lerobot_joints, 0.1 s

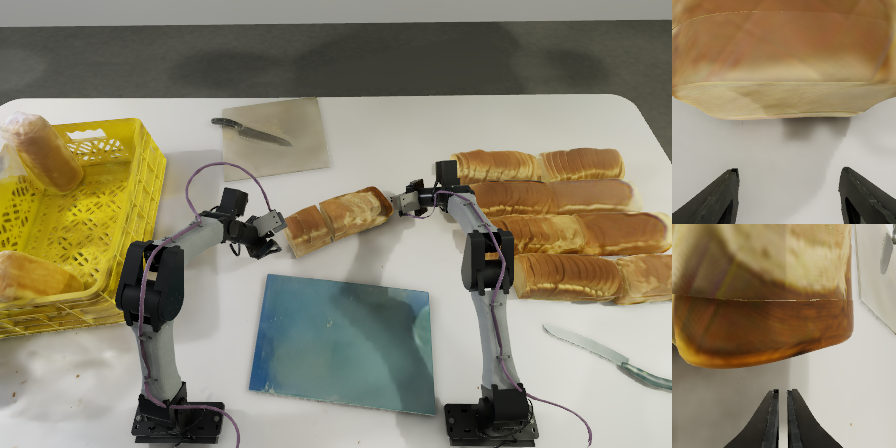R joints 4 160 135 -29 -49 -103, 614 -184 41, 34 78 -53, 67 19 72, 4. L joints -12 123 83 -27 28 44, 453 176 55, 25 -53 -81, -89 -46 2, 51. Camera -91 -23 1002, 54 2 -84, 1 -100 -2
{"right_j1.pos": 3.7, "right_j2.pos": 159.6, "right_j3.pos": 134.6, "right_j4.pos": -28.8, "right_j5.pos": -49.2, "right_j6.pos": -103.5, "right_grip.pos": 5, "left_j1.pos": -12.0, "left_j2.pos": 122.7, "left_j3.pos": 83.2, "left_j4.pos": -27.1, "left_j5.pos": 27.6, "left_j6.pos": 44.3, "left_grip.pos": 56}

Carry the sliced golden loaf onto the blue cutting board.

{"right_j1.pos": 4.3, "right_j2.pos": 161.6, "right_j3.pos": 132.7, "right_j4.pos": -24.4, "right_j5.pos": -50.4, "right_j6.pos": -100.9, "right_grip.pos": 5, "left_j1.pos": -14.4, "left_j2.pos": 127.2, "left_j3.pos": 83.9, "left_j4.pos": -22.3, "left_j5.pos": 24.7, "left_j6.pos": 40.9, "left_grip.pos": 56}
